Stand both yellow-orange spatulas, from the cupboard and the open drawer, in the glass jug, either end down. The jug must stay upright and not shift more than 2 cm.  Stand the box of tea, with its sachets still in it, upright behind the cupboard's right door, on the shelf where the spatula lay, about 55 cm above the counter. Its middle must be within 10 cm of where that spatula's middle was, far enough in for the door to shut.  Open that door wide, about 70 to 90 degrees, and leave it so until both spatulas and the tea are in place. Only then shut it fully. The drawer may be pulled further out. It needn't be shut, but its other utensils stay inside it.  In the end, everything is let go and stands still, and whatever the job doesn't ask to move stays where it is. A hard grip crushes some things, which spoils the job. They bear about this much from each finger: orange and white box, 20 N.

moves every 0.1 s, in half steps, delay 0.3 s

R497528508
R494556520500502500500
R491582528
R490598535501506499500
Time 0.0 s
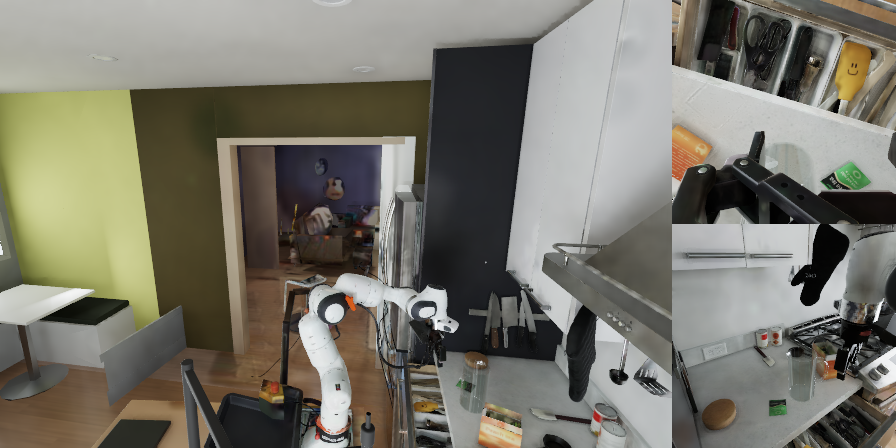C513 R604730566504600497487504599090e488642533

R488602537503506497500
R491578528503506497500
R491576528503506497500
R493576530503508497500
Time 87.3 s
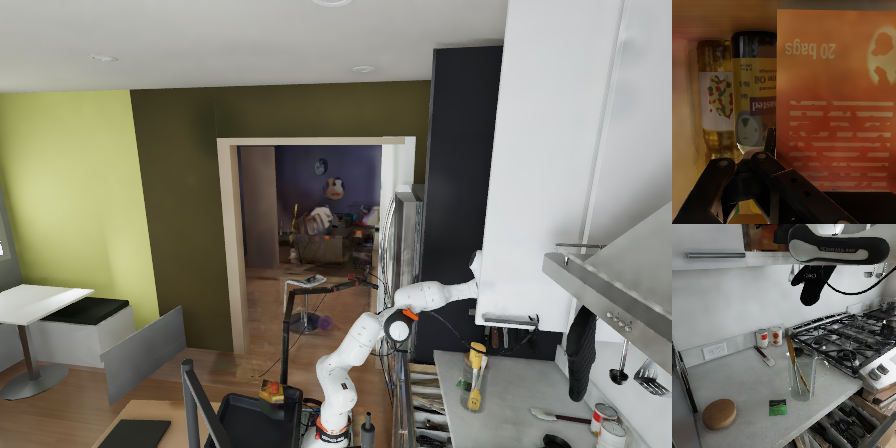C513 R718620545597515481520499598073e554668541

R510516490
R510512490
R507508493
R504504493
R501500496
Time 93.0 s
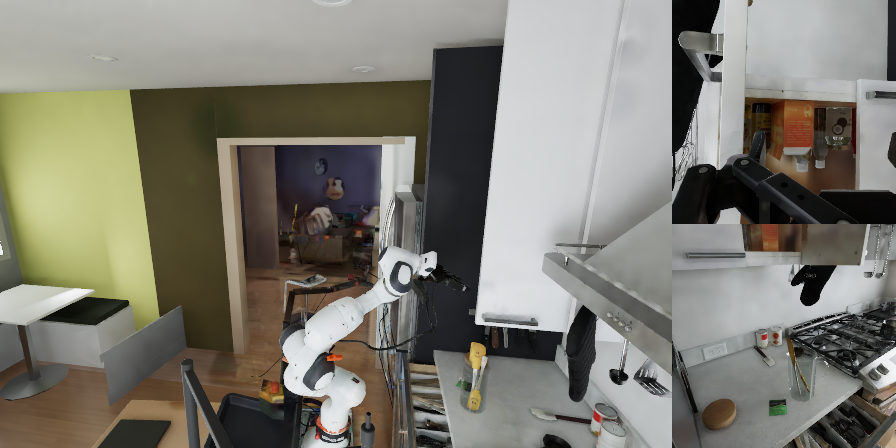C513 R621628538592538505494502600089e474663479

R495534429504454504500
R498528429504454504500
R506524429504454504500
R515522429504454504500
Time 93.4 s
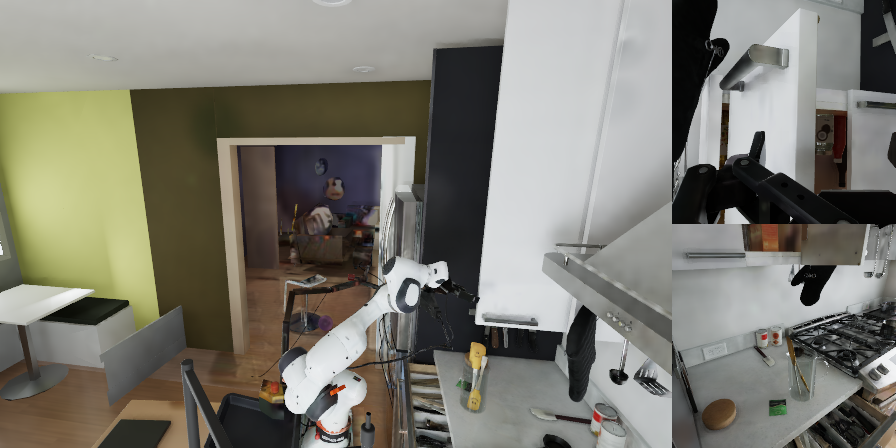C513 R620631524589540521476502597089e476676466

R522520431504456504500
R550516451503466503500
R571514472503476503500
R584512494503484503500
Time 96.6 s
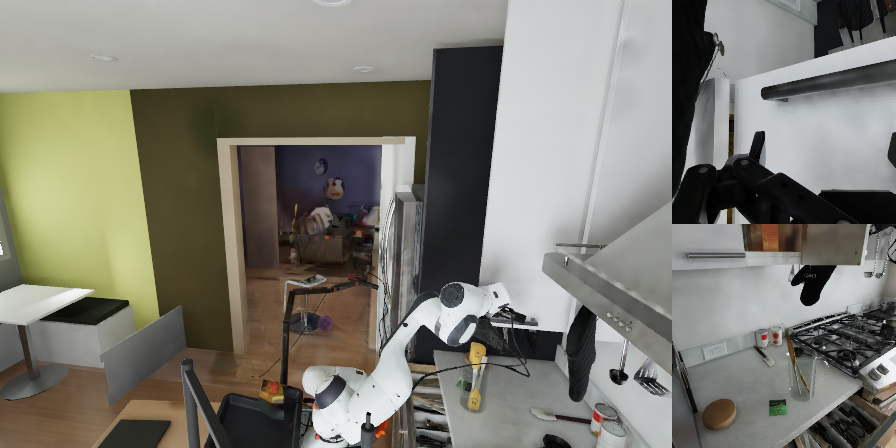C513 R641635503575542551444500583089e505689455

R496504501
R496502501
R496502501
hold
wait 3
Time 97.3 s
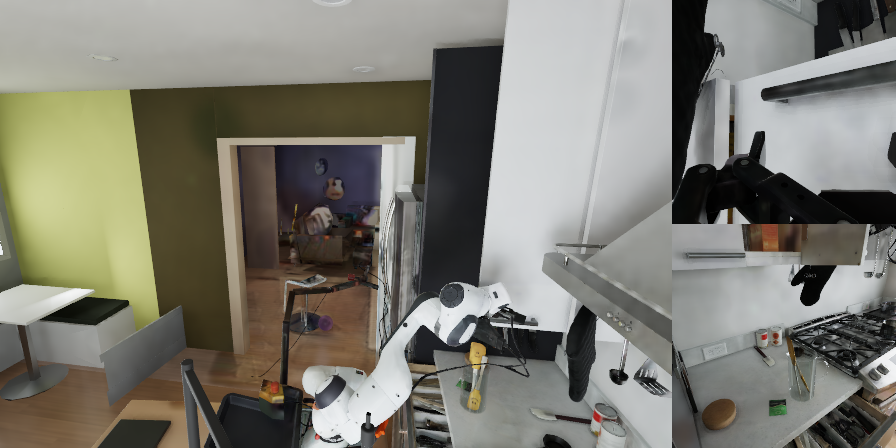C513 R641635503575542551444500583089e505689455

hold
R503500511
R503500523500502500500
R505500531
R507498538500504500500
R509498541499506501500
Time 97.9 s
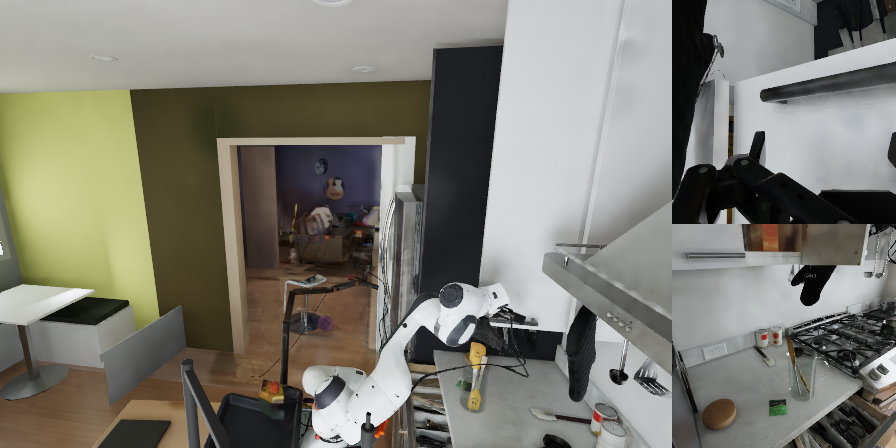C513 R641635503575542551444499583089e505690455

R511496543499508501500
R515496550497512500500
R519494557497516500500
R526496572496520501500
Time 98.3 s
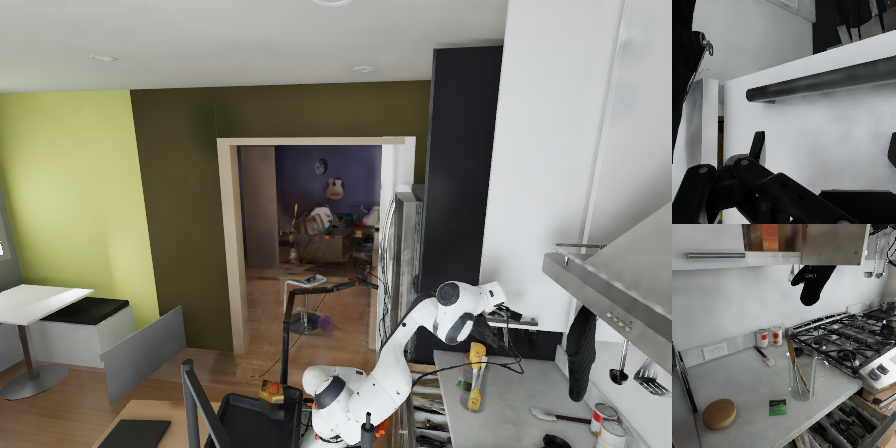C513 R641636508576541550445499584089e505689455

R532498584497524503500
R543500590496528504500
R551500590496530504500
R549500575494528503500
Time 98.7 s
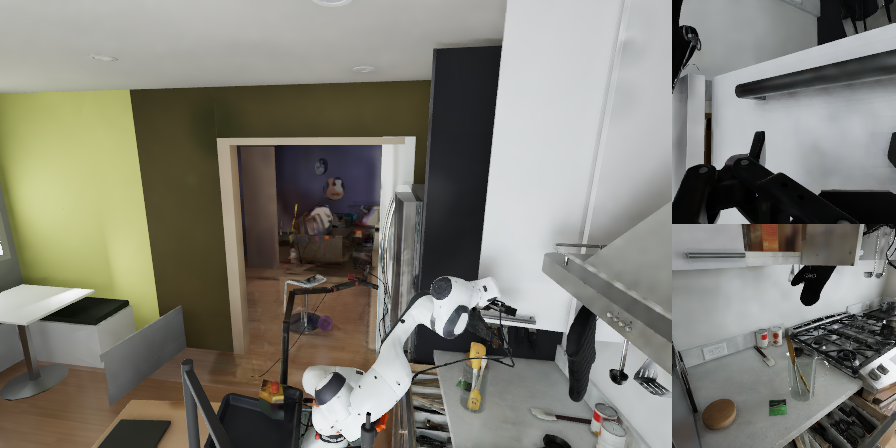C513 R643635517579540546450499587089e505686456

R557498570494530503500
R564498566494532503500
R566496556496530501500
R576492555496532501500
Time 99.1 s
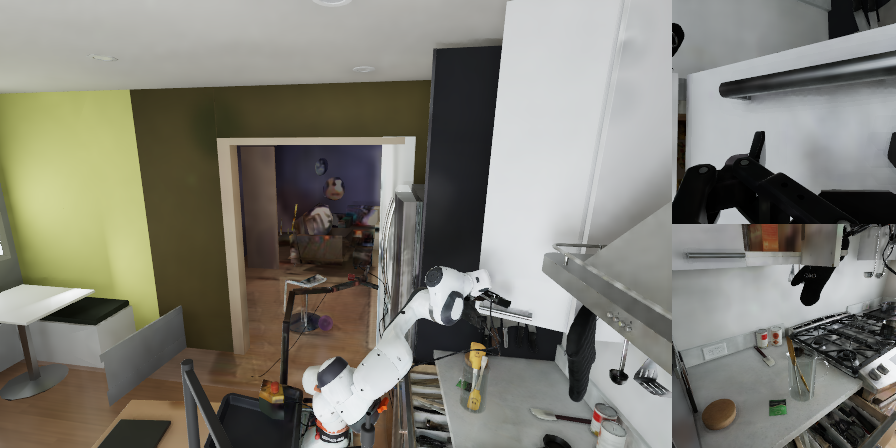C513 R648636530583541537460498592089e506677462

R586486553496532501500
R584478549496530499500
R593474549496530499500
R599470546496532499500
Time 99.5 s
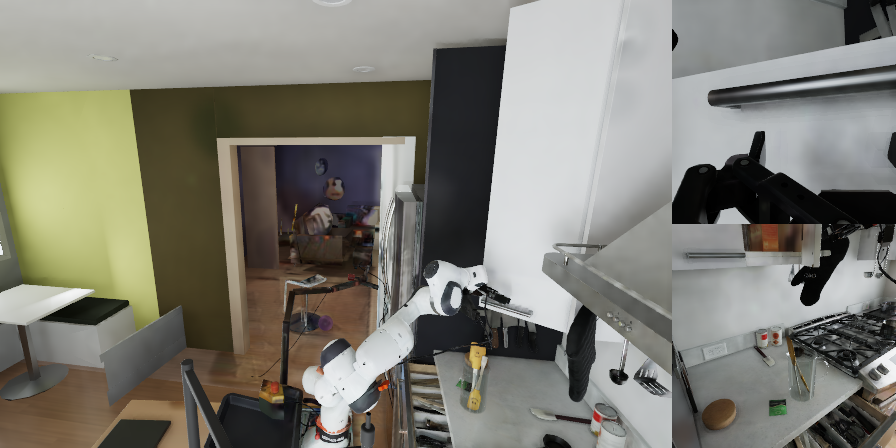C513 R654638540586542527471498596089e508668470

R596468541494530497500
R599462538496532496500
R601458535494534494500
R587456526496530493500
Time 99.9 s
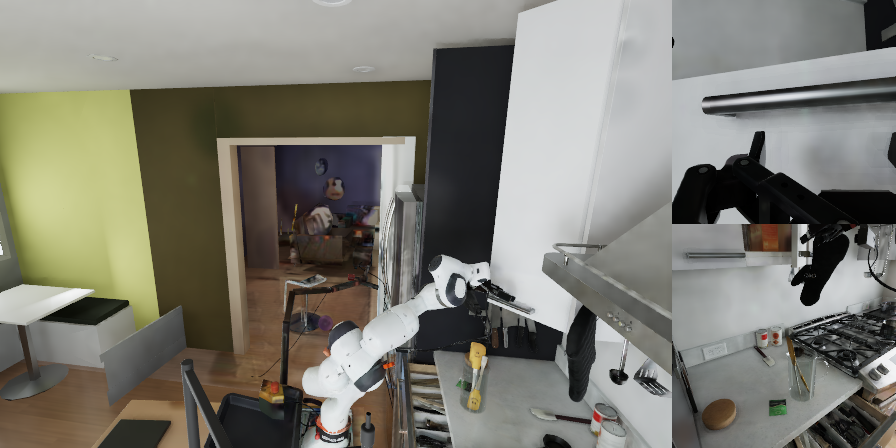C513 R665640548588544517482498598089e514659482

R587450521496530493500
R587446518496530493500
R585444512496528493500
R578444511497528494500
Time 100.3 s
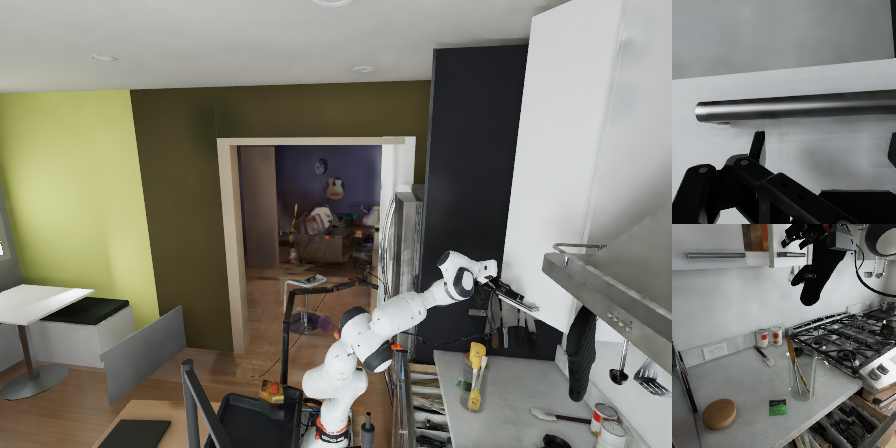C513 R678642553589545506494498600089e523654496

R562442506497526494500
R552442502499524496500
R542442498499522496500
R537446495499518496500
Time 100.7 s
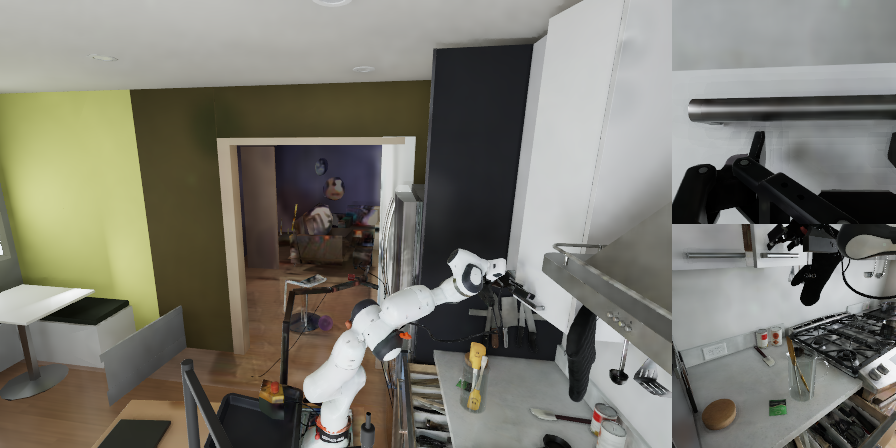C513 R691642555590544496505499600089e532653508

R524450496501512496500
R523456495503510497500
R521460493503510497500
R514460494503508497500
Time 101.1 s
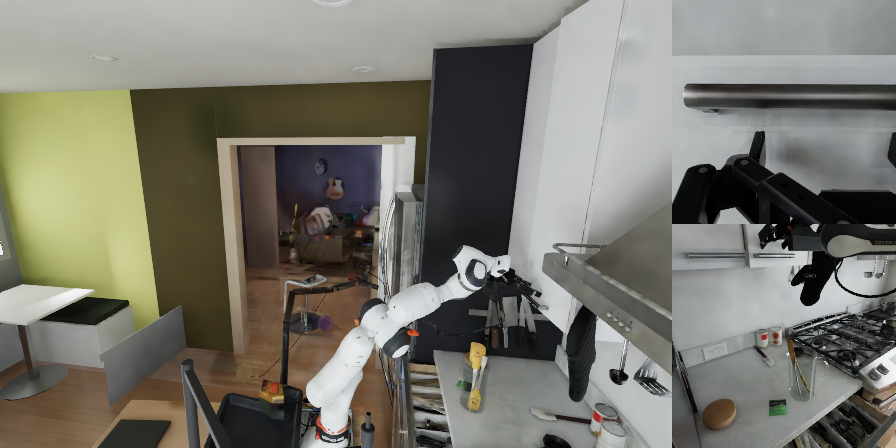C513 R698640555589543487514501599089e540656515

R513460496503508497500
R513460496501508499500
R509460497501508499500
R511460497501508499500
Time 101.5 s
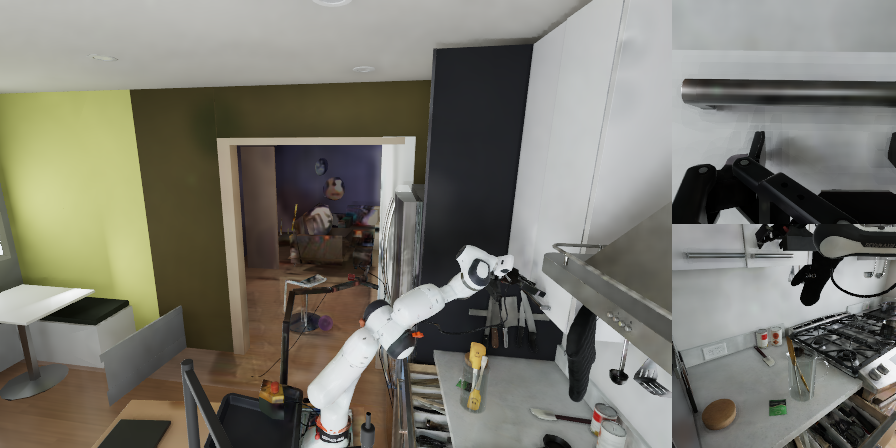C513 R701640555589543485516501599089e544658517

R518462496503506497500
R520462495504504496500
R521464493503502494500
R521464493504500493500
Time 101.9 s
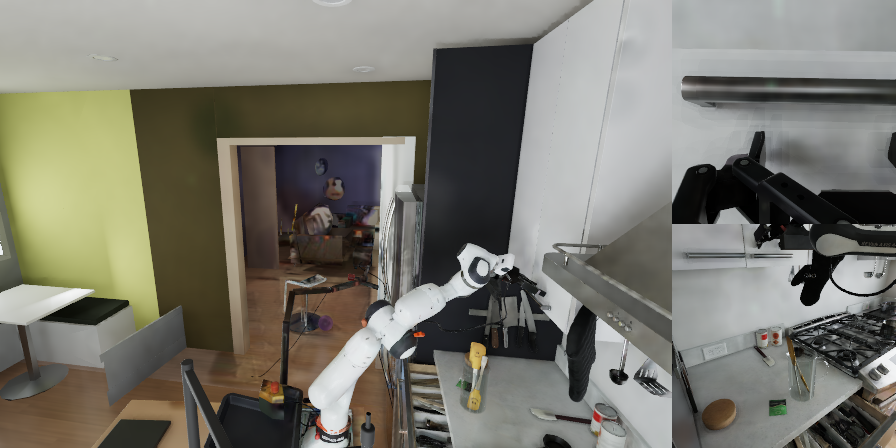C513 R702640555588544482519502598090e546659519

R521464493504498493500
R523464495504498493500
R523464495504498493500
R523464495504498493500
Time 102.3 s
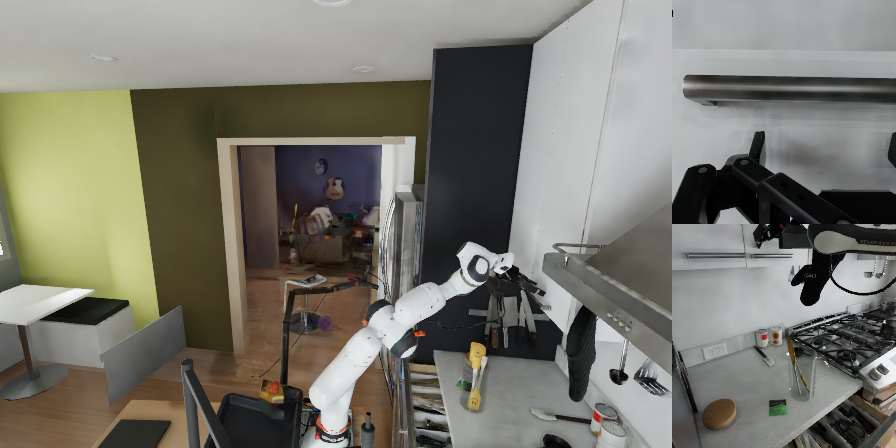C513 R702640555587545480521503598090e546660520

R523464495504498493500
R523464495504498493500
R503468497504498493500
R483470500504498493500
R453474504504498493500
R424478508504500493500
R416478509
R405482512
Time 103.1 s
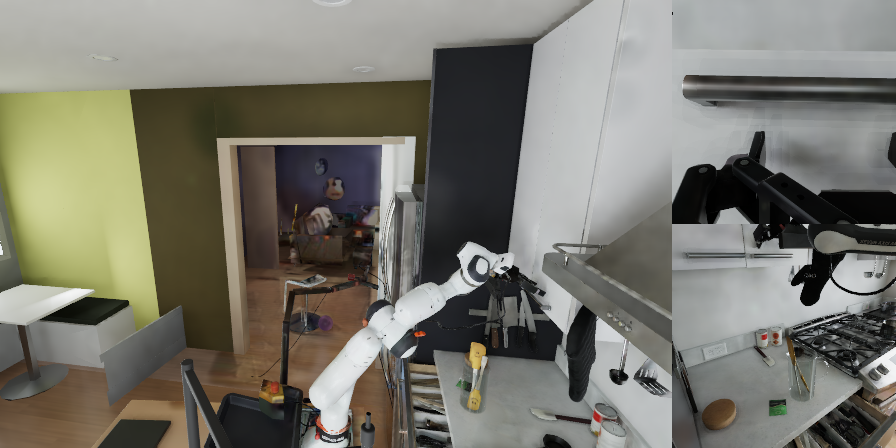C513 R702640555587545481520502598090e545659519

R408488517496504499500
R416492517496504499500
R428492515496506499500
R445492512496506499500
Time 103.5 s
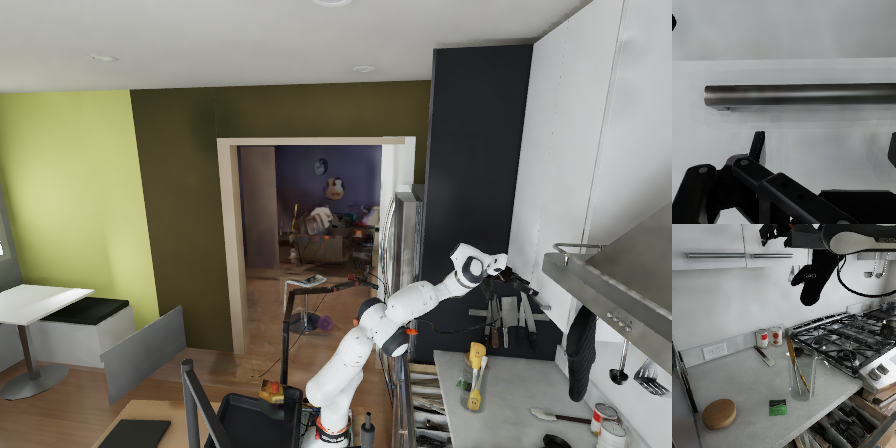C513 R693639555589543484518498598089e537654515

R455490514
R462488515
R464484515
R467482515
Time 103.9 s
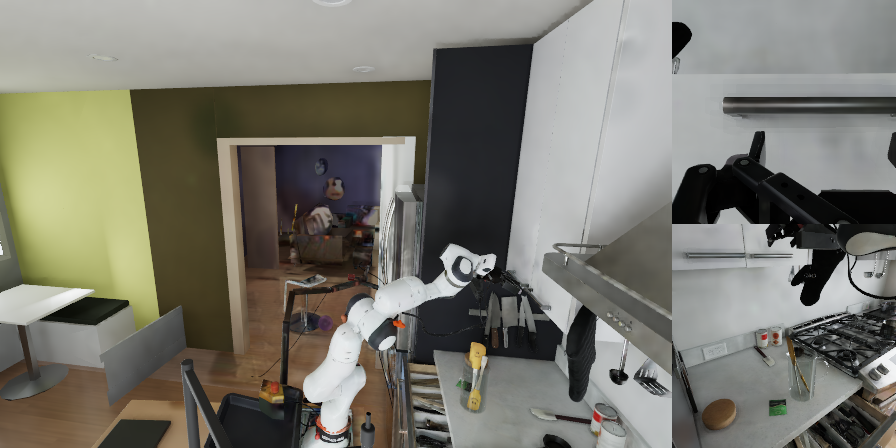C513 R685640556589543482519500598089e527649514

R470480515
R470480515
R474480514
R480480511
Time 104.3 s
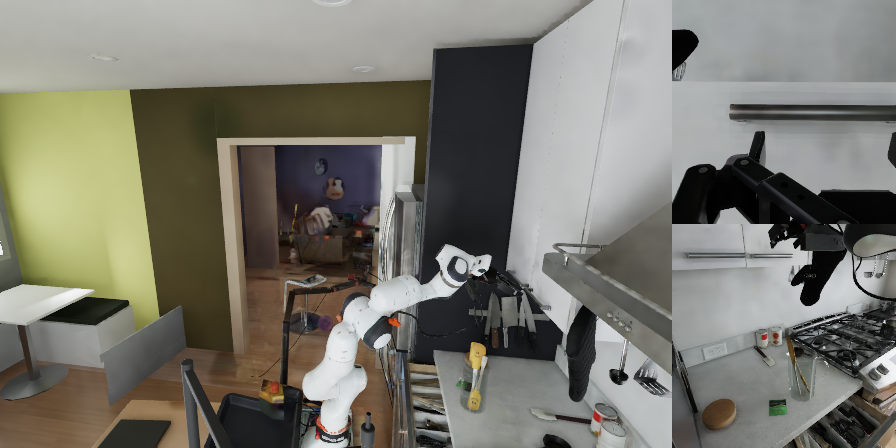C513 R681641557589543482520501598089e523648514

R486478511
R489478508
R490476510
R491474508
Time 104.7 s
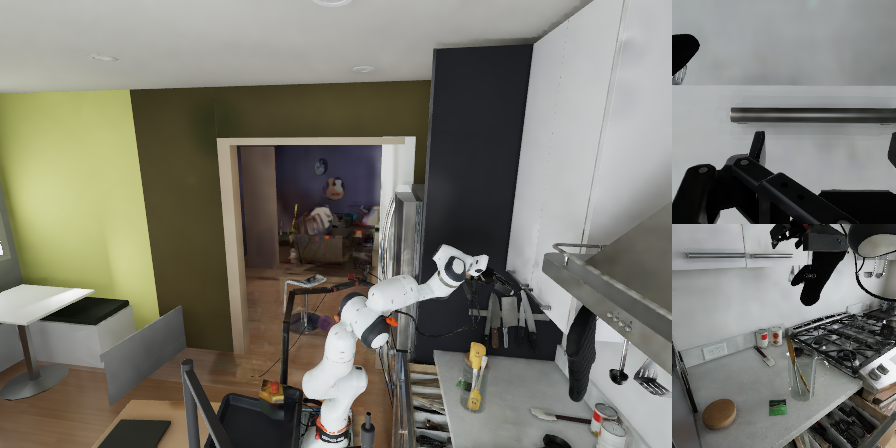C513 R678642557588543482520500598089e521647513

R493478507
R494480503
R496486496
R497490494
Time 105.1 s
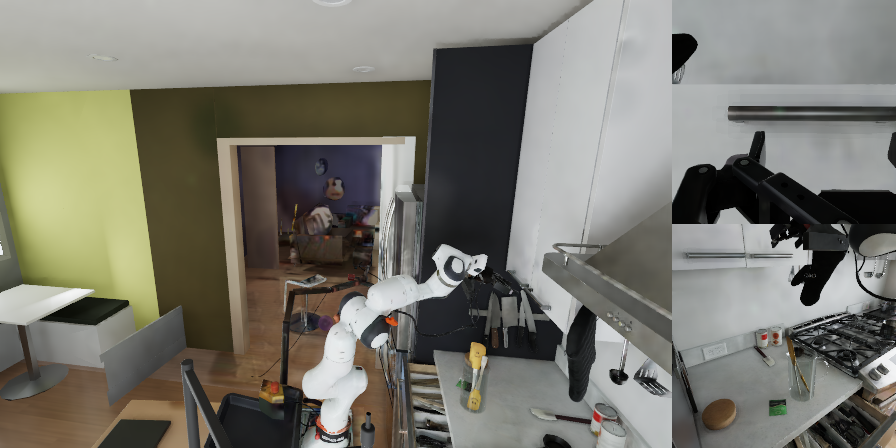C513 R678641559589543483519500598089e521647513

R499496496
hold
hold
hold
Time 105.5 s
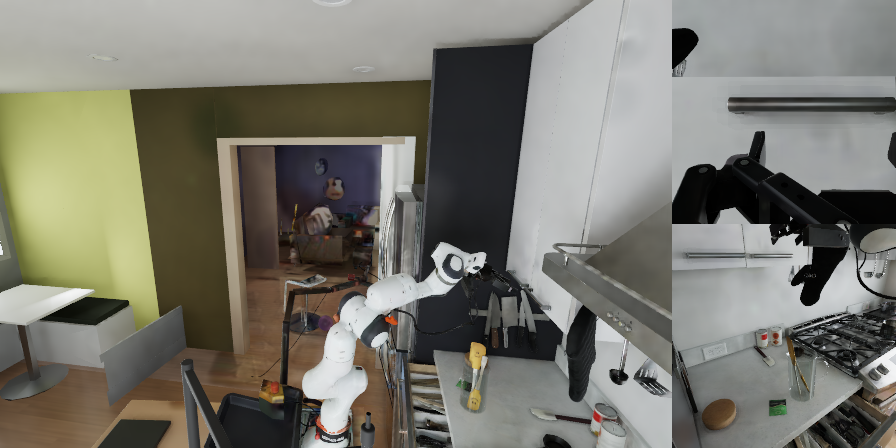C513 R677639559589542482520500598089e520647514

hold
hold
hold
hold
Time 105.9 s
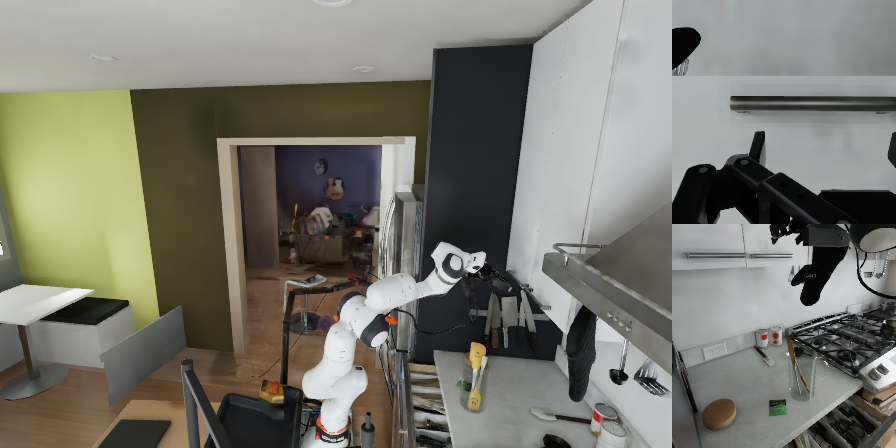C513 R677639558589542481521501598089e520647514

hold
hold
hold
hold
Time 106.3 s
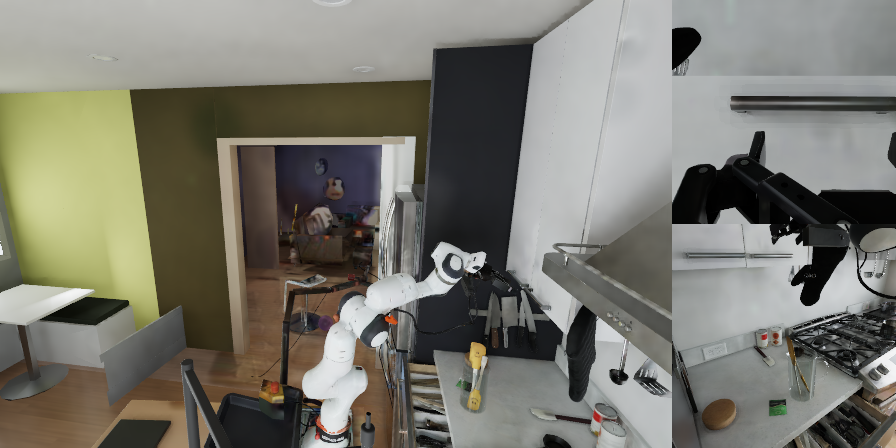C513 R677639558589542481521501598089e520647514

hold
hold
hold
hold
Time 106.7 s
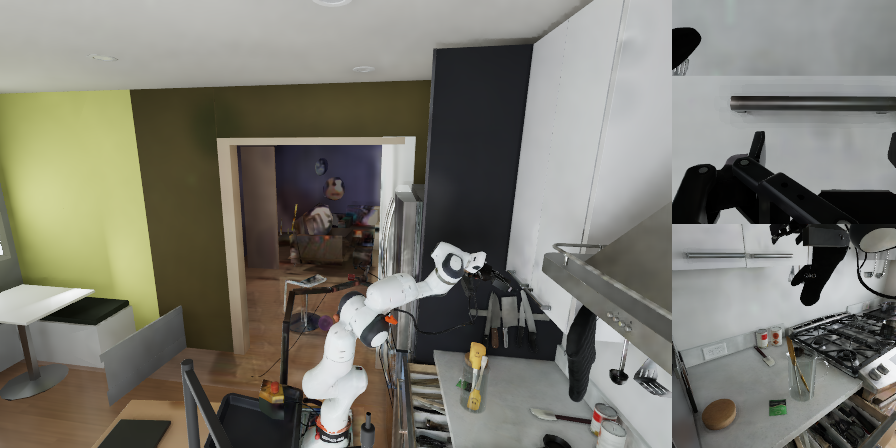C513 R677639558589542481521501598089e520647514

done
